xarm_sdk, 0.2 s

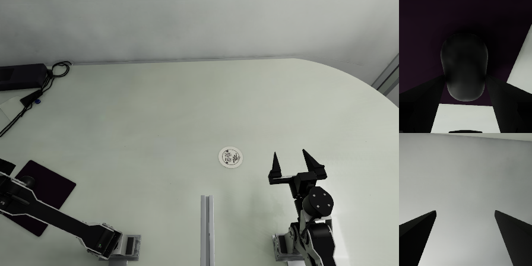R 241 -271 215, 100 7 -2, -7 100 -6, 88. L 209 696 31, 20 -7 -98, 34 94 1, 58. Camera -106 8 897, 53 1 -85, -1 -100 -1
right.set_servo_cartesian([241.2, -270.9, 214.6, -105.8, 86.4, -102.0])
right.set_gripper_position(850)
left.set_servo_cartesian([209.1, 696.5, 30.8, 179.6, 12.1, 159.8])
left.set_gripper_position(564)

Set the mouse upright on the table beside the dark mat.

left.set_servo_cartesian([257.5, 662.0, 50.8, 179.3, 12.1, 158.5])
left.set_gripper_position(425)
